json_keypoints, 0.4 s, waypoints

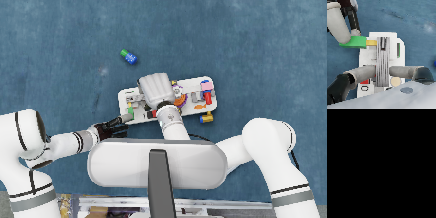R 385 107 125, -10 50 -86, 98 20 0, 17, tips 0 96 120, -16 113 150, -14 79 81, -30 80 71, -46 83 61. L 329 136 128, 65 -76 2, 1 -2 -100, 13, tips -2 94 118, 21 109 144, 18 80 82, 34 81 71, 54 79 71. Camera 199 41 1120, 15 0 -99, 1 -100 0
{"right": {"points": [396.2, 46.8, 228.6, 366.3, 102.9, 125.0, 402.9, 110.2, 125.2], "thumb": [-0.4, 96.5, 120.1], "index": [-16.3, 113.4, 149.5], "middle": [-13.9, 79.2, 80.8], "ring": [-30.3, 79.7, 70.6], "little": [-45.9, 83.1, 61.0]}, "left": {"points": [251.4, 227.2, 125.9, 329.1, 135.4, 111.5, 328.9, 135.9, 144.1], "thumb": [-1.6, 93.9, 118.0], "index": [20.5, 109.2, 143.8], "middle": [18.0, 79.6, 81.5], "ring": [33.5, 80.8, 70.6], "little": [54.3, 79.0, 70.8]}}

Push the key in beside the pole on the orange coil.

{"right": {"points": [395.4, 48.7, 228.9, 356.9, 103.1, 125.5, 410.4, 114.1, 125.7], "thumb": [-0.5, 96.4, 120.2], "index": [-16.3, 113.1, 149.4], "little": [-45.9, 83.1, 61.1]}, "left": {"points": [254.0, 228.1, 125.9, 332.4, 137.0, 118.3, 332.1, 137.3, 138.3], "thumb": [-1.6, 93.7, 118.4], "index": [20.5, 108.8, 143.6]}}
